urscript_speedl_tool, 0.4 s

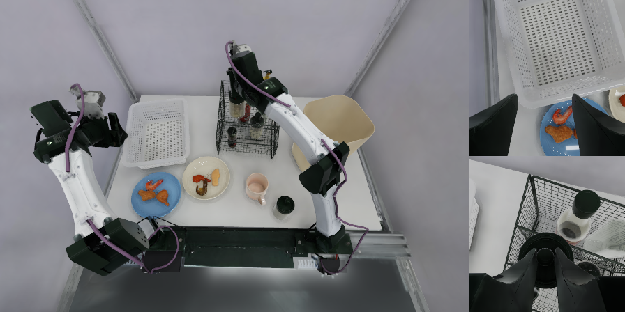R 4 523 599, -22 45 87, 97 0 25, 17. L -394 546 416, 7 56 83, 100 0 -9, 56. Camera 837, -1 86 51, 100 1 0

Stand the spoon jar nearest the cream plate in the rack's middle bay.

speedl(in_tool([-0.043, 0.005, 0.040, -0.01, 0.05, 0.03]), a=5) # right
rq_move(255) # right
speedl(in_tool([0.000, 0.000, 0.000, 0.00, 0.00, 0.00]), a=5) # left
rq_move(90) # left
